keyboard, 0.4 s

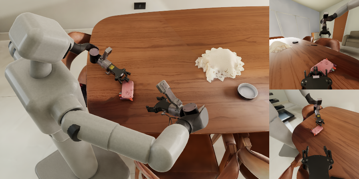R 92 1006 652, -56 57 60, 73 -1 68, 69. L -47 1119 892, 79 19 -58, -59 1 -81, 2. Camera 1162, 0 81 59, 100 0 0

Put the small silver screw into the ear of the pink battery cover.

L> f4 x2
